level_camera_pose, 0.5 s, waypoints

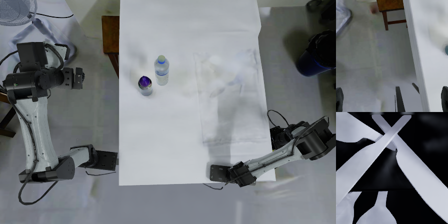R 586 1237 131, 5 100 0, 34 -2 -94, 82. L -325 762 307, 5 88 47, 99 0 -11, 98. Camera 1081, 2 97 23, 100 -2 0
R646809283505600500534498406082 L419691327505588547599500489098

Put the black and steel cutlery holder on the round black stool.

R647839284505600502535500406041
